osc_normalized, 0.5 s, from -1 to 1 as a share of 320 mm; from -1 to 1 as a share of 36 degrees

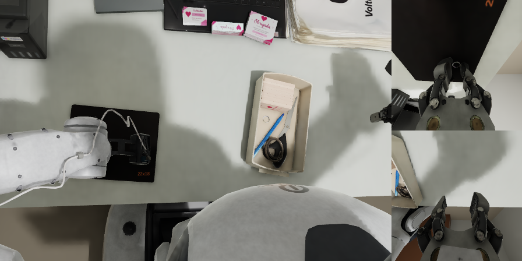R 291 -434 131, 1 0 -100, 1 -100 0, 59. L 202 278 14, 0 -1 -100, -100 0 0, 17. Camera 143 189 861, 15 -18 -97, -2 -98 18

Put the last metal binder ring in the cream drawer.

[0.000, 0.000, 0.000, 0.000, 0.000, 0.000, 0.02, 0.046, -0.238, 0.215, -0.003, 0.006, -0.059, 1.00]
